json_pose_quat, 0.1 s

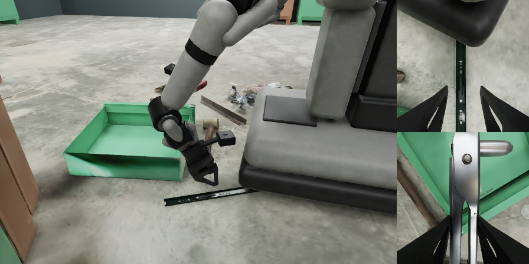R 470 -69 186, 21 21 -95, 94 -31 14, 40. L 269 252 83, -43 -23 -87, -46 89 -1, 49. Camera 153 797 543, 24 -83 -50, -96 -27 0
{"right": {"position": [0.470, -0.069, 0.186], "rotation": [0.024, -0.795, -0.587, -0.150], "gripper": 0.040}, "left": {"position": [0.269, 0.252, 0.083], "rotation": [0.242, 0.229, -0.941, 0.063], "gripper": 0.049}}

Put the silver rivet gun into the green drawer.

{"right": {"position": [0.481, -0.011, 0.181], "rotation": [0.028, -0.733, -0.660, -0.161], "gripper": 0.000}, "left": {"rotation": [0.243, 0.229, -0.941, 0.062], "gripper": 0.050}}
